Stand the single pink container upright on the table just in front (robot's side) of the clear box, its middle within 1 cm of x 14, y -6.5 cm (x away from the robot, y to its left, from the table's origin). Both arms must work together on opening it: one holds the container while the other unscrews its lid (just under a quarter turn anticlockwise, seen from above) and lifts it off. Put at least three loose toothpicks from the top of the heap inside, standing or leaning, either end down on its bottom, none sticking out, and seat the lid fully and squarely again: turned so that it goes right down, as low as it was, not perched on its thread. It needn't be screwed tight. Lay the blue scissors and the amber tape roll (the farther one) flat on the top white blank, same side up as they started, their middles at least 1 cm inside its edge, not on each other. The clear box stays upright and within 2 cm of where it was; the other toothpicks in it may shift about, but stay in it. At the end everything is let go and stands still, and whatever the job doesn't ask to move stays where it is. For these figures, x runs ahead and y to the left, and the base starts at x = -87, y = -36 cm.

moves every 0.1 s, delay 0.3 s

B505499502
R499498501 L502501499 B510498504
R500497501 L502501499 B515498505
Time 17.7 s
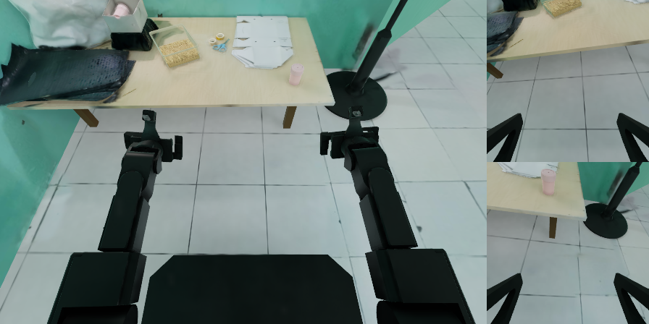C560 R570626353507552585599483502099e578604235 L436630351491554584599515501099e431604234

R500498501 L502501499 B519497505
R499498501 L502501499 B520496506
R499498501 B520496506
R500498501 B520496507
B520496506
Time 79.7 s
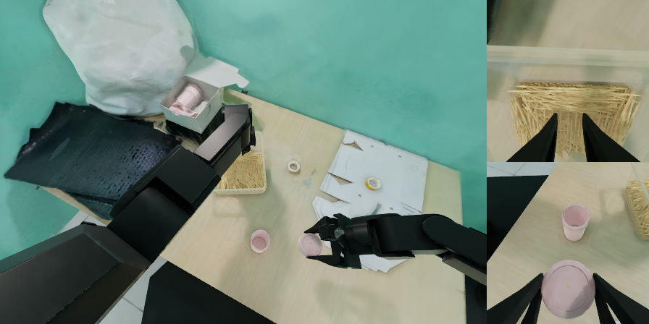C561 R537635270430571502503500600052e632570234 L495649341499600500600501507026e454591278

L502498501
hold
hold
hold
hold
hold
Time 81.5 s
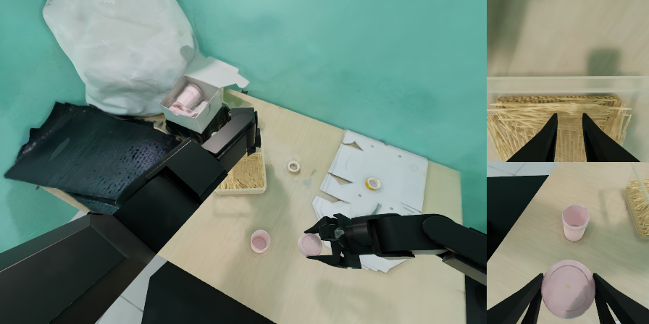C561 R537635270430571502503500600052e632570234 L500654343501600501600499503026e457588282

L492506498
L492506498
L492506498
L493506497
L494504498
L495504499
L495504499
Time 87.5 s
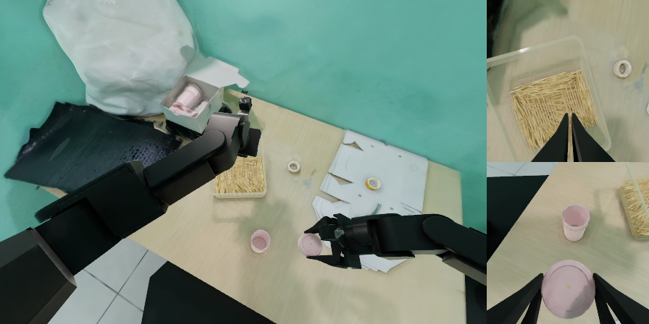C561 R537635270430571502503500600052e632570234 L502627330523591534595487470004e428587274

L504490472510511491500
L504493468511510491500
L505496465511511491500
L507499461510511492500
L506502459510510494500
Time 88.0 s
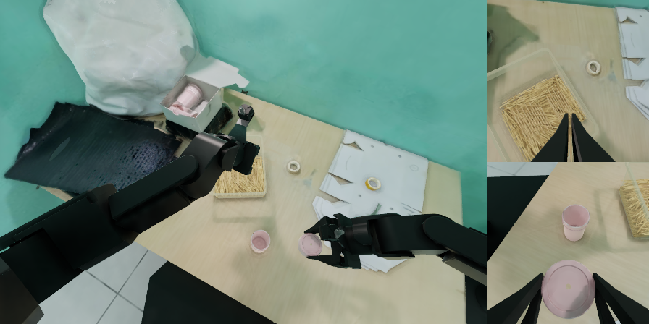C561 R537635270430571502503500600052e632570234 L505619321544576547584484448004e417589263

L505504470505507496500
L505505469504507496500
L507501467509508494500
L503506468505507496500
L504509465504508497500
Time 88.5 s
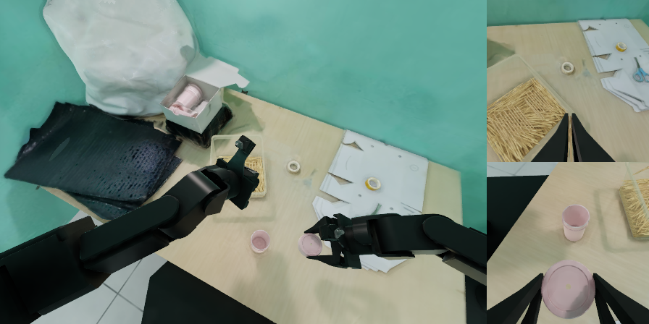C561 R537635270430571502503500600052e632570234 L509617306561560552572487431004e408590252

L506502467509508494500
L504504471505506496500e494502480
L503510470502506498500e495503480
L504503476505506496500
L501505479505505497500
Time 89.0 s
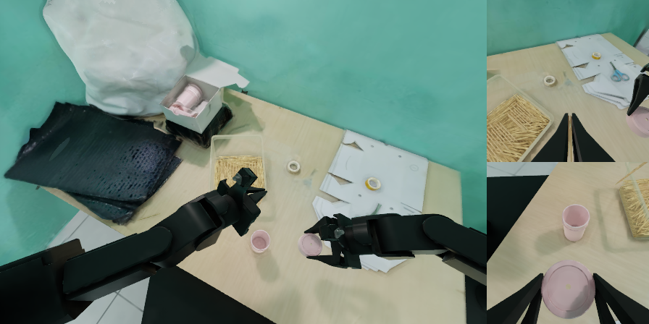C561 R537635270430571502503500600052e632570234 L513615293573544552560494420004e404589245

L501507479503504498500
L501508485
L500510489500502500500
L500511491
L498515491500501501500
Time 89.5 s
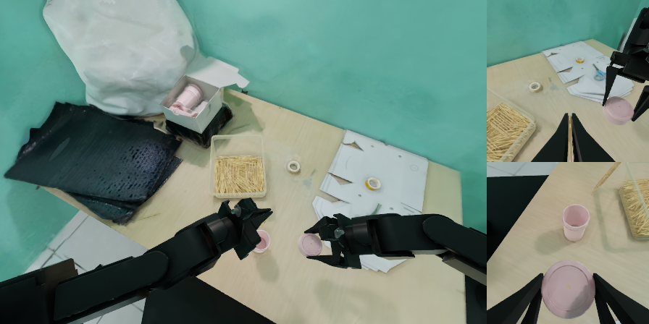C561 R537635270430571502503500600052e632570234 L515615283581534548552499415004e403590240

L498516491500501500500
L498516491499501501500
L498516491499501501500
L498514491500501501500
L497513494
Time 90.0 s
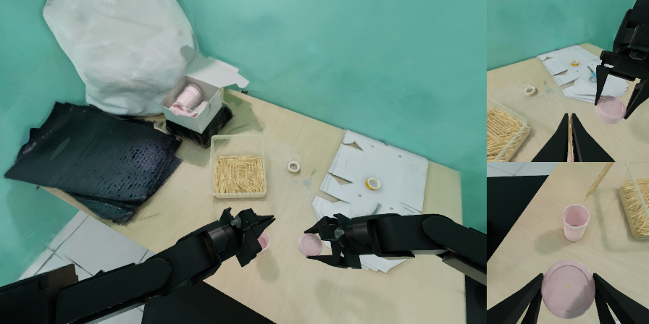C561 R537635270430571502503500600052e632570234 L517616280583530547549501413004e403590238

L497511496
L497509497
L497508497
L497508497
L497508497
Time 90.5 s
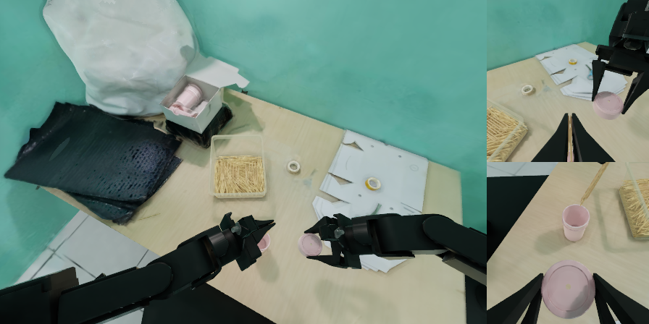C561 R537635270430571502503500600052e632570234 L517618278584529547548502412004e403590238

L498507498
L499504499
L499502499
hold
hold
hold
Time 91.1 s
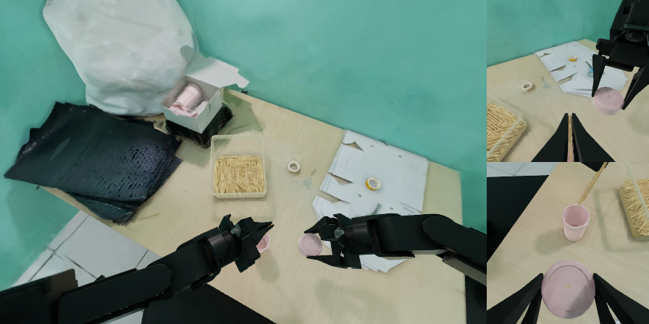C561 R537635270430571502503500600052e632570234 L516620278583530546548502412004e403590237

hold
L499510500
L498519499
L497528498
L499528497
L500525498
L502521499
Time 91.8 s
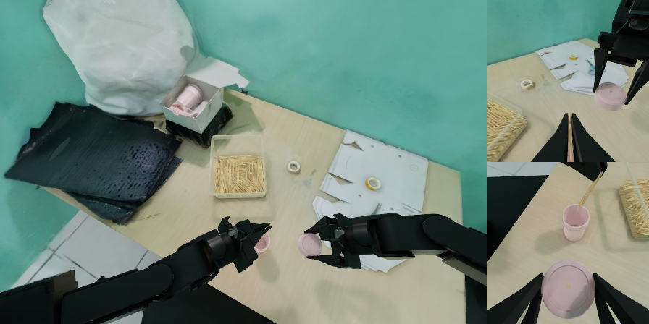C561 R537635270430571502503500600052e632570234 L515624277583530547548502413004e403591237

L505515498
L505508499
L505506498
L506505499
L506507498
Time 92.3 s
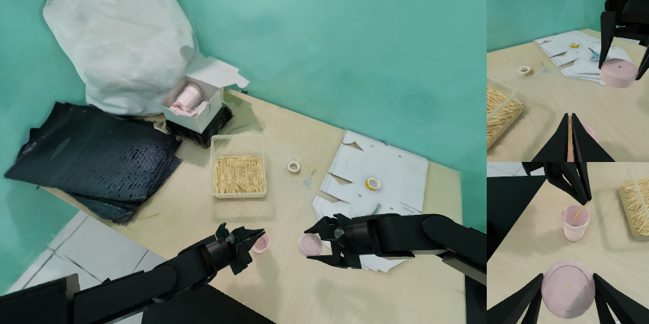C561 R537635270430571502503500600052e632570234 L513635277583531547549502413004e404591236

L506506498
L505506499
L506506499
L506504499
L507501499
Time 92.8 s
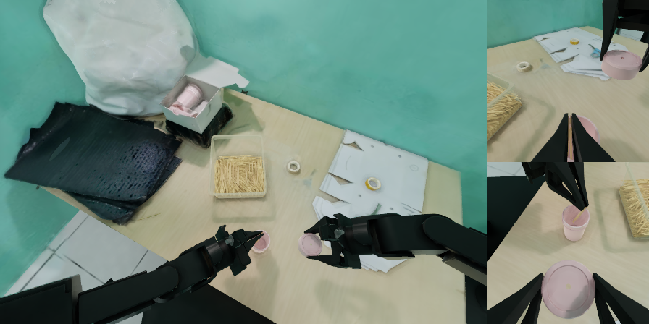C561 R537635270430571502503500600052e632570234 L512638277583531547549502413004e404592236

L506498499
L507497499500501498517
L507497499500501498517
L506498500500500499510
L505498500
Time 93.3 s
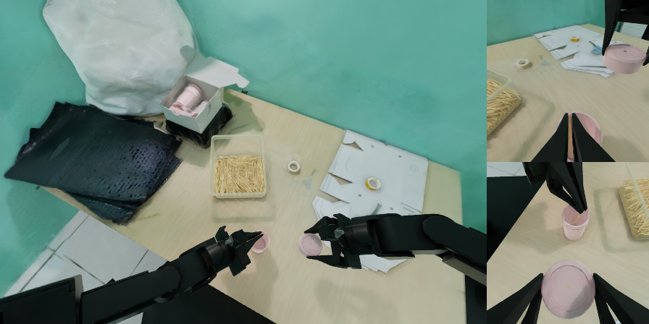C561 R537635270430571502503500600052e632570234 L512640277583532547549502413007e405592236

L503499499
hold
hold
hold
hold
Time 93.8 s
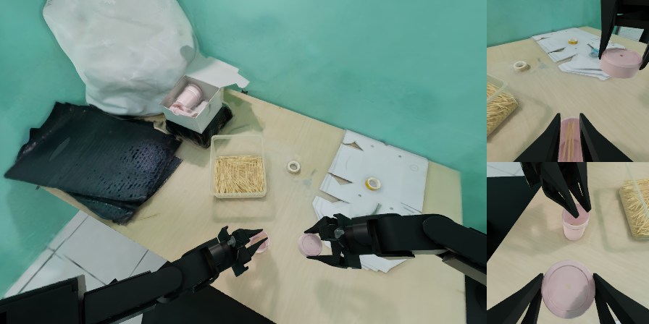C561 R537635270430571502503500600052e632570234 L514640276583530546548501412020e406593236

hold
L498499499500500499540
L495497498500499499540
L492497497500498499538
L491496497501498498519
L489495498501498499508
L488496499501498499500
L488494500502497499500
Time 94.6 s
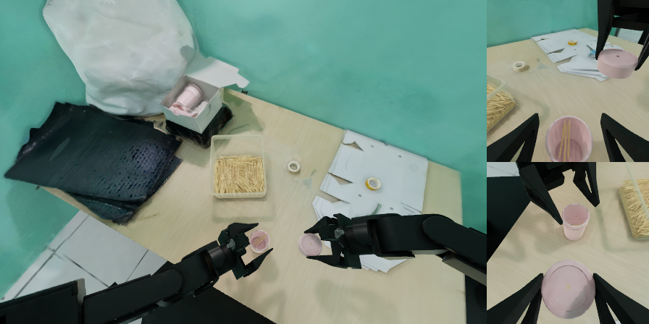C561 R537635270430571502503500600052e632570234 L514639275584529547549500413068e406593234

L488495501502497499500
L491495501
L492497504
R485501502500495500490 L495505506
R470501504500491499490 L497514506
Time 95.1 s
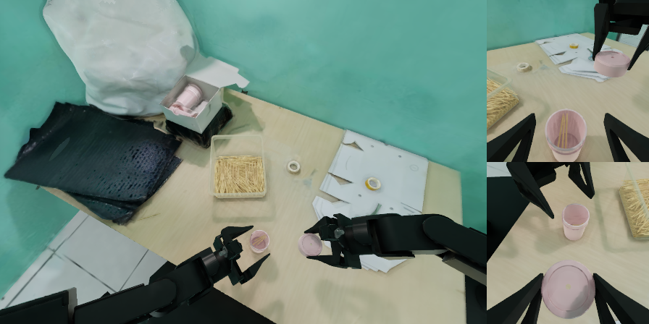C561 R537635270430571502503500600052e631570234 L511638273583526549551500414072e404592232

R463499511501491501490 L497520507
R466499512500491502490 L500522507
R469504510500491499490 L501521507
R469504510500492499490 L500521506
R472502507500493501490 L500519507
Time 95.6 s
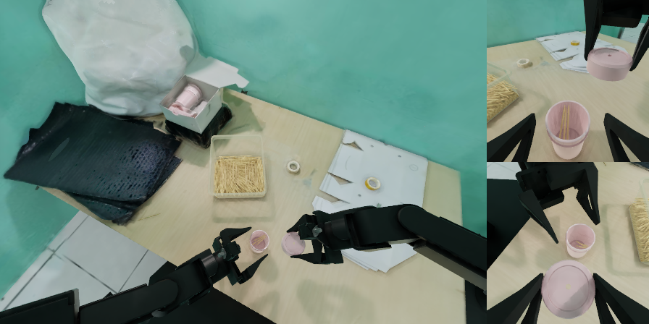C561 R526634270430571494491500600052e625577240 L510643273583525550552500415072e405593231

R480505507500495500490 L500516507
R485506507500496499490 L501514508
R488505506500496499490 L500511507
R490504506500497499490 L500509507
R494503505 L499505506
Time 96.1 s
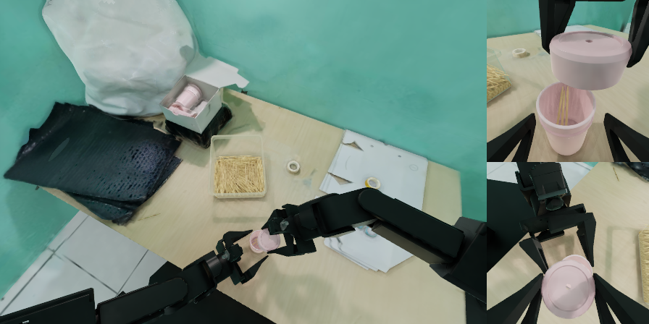C561 R513635272430570485478500598052e614585250 L511652273582526551552500415072e410596232

R497505504 L499502506
R500508503500499499490 L499499507
R500510503 L499498506
R500510504 L500498506
R500508504 L500498506
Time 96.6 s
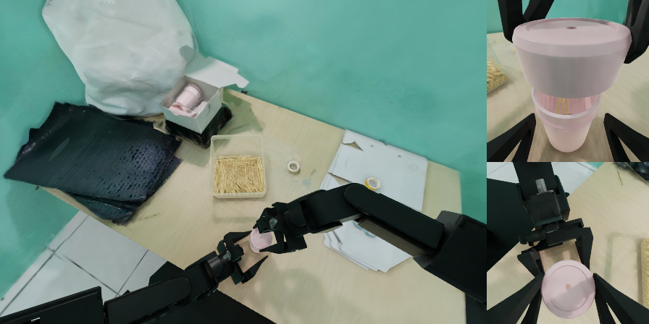C561 R509637273431570482475500597052e610587253 L512655273582526551552500415072e412597232

R500506504 L500499505
R500503503 L500499503
R500502503
R501502503
R501502503
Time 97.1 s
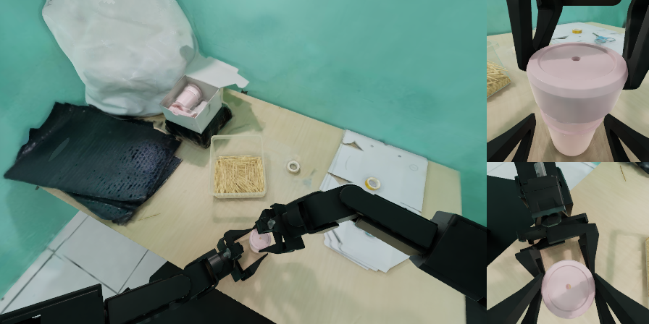C561 R509639273432571481475501597052e609587254 L512655275582526551552501415072e412597233

R501502503
R500501503
hold
hold
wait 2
R500504500 L500500499
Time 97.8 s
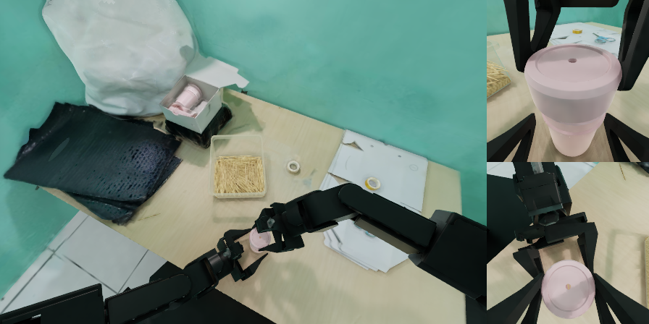C561 R509640274432571482474501597052e608587254 L512655275582526551552501415072e412597233

R500509499 L501500498
R500510499 L501500498
R501510497 L501500498
R500508497 L501500498
R500508497 L501500498
R500508497 L501500498
R500509496 L501501498
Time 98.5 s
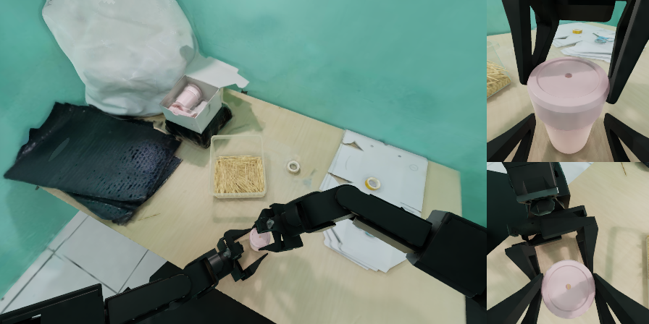C561 R509643274432571482474499597052e608588255 L512655275582526551552501415072e412597233

R500506496
R500503495
R501503495
R501503495
R501503495
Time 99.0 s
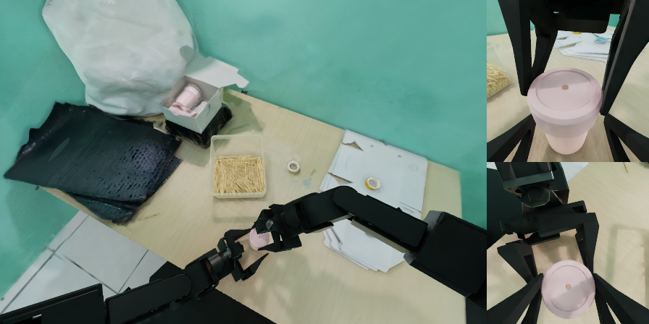C561 R508645275432571482474499597052e607588255 L512655275582525551552501415072e412597233

R501503495
R501503495
R501503496
R501503496
R501503497
R501502497
R501502497
R501502497
R501502497
R501502497
R501502497
R501502497
R501502497
R501502497499500499525 L500500500500500500460
R501502497499500499525 L500500500500500500460
R500501498500499500519 L500500500500500500472
